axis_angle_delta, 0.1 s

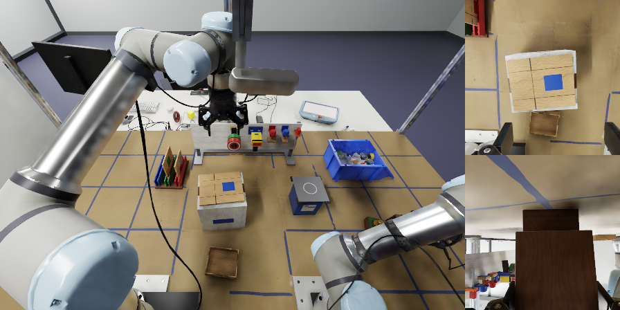R 301 -737 92, 27 94 -23, -96 27 1, 74. L 423 19 496, 0 0 -100, 4 -100 0, 87. Camera -70 -12 926, 68 1 -73, 0 -100 0

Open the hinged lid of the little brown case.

right position: 0.0 -0.3 0.0; rotation: 0.66 0.69 0.30 0.1; gripper: 8.7
left position: 0.0 0.0 0.0; rotation: 0.63 -0.78 0.05 0.1; gripper: 8.8
